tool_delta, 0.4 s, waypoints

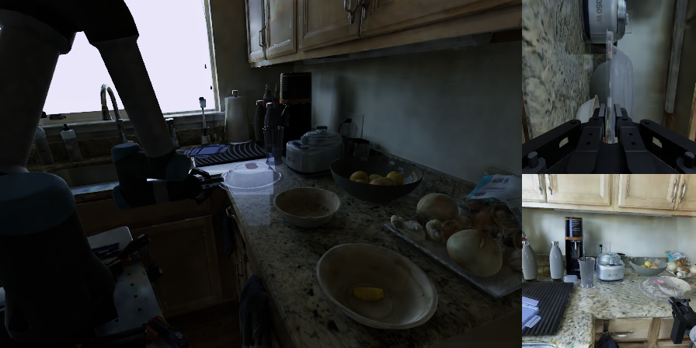R -156 323 762, 95 0 30, 0 -100 1, 9. Camera 424, -2 37 93, 100 4 0

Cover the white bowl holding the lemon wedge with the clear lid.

R426555491500500500491
